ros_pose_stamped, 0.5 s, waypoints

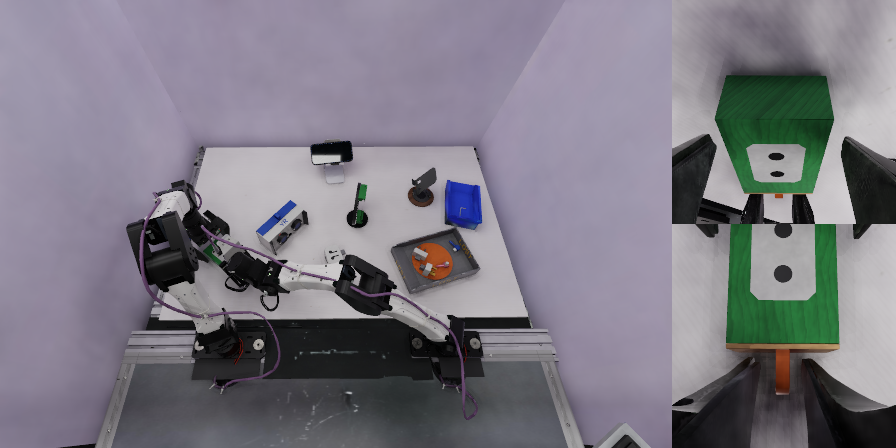R 230 314 19, 52 66 -54, 78 -62 0, 29. L 294 392 38, 1 1 -100, 79 -61 0, 85. Camera -173 11 951, 52 -1 -85, -1 -100 0
right_pose: {position: {x: 0.2299, y: 0.3142, z: 0.0188}, orientation: {x: -0.789, y: -0.381, z: -0.433, w: 0.209}}
right_gripper: {position: 0.0291}
left_pose: {position: {x: 0.2939, y: 0.3922, z: 0.0381}, orientation: {x: -0.898, y: -0.440, z: -0.008, w: 0.001}}
left_gripper: {position: 0.0851}

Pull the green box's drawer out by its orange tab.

right_pose: {position: {x: 0.2289, y: 0.3115, z: 0.0269}, orientation: {x: -0.785, y: -0.382, z: -0.442, w: 0.206}}
right_gripper: {position: 0.0296}
left_pose: {position: {x: 0.2886, y: 0.3911, z: 0.0215}, orientation: {x: -0.897, y: -0.442, z: 0.011, w: 0.004}}
left_gripper: {position: 0.0863}
